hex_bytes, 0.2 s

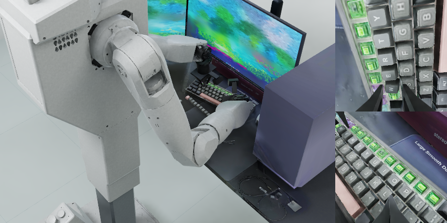R 278 1526 1617, -10 63 77, 99 1 12, 0. L 171 1523 1734, 11 99 10, -73 15 -67, 23. Base. Camera 1563, 0 70 71, 100 0 0

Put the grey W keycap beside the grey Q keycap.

800800800800800800FFF80D80180E801808802BE4800800800
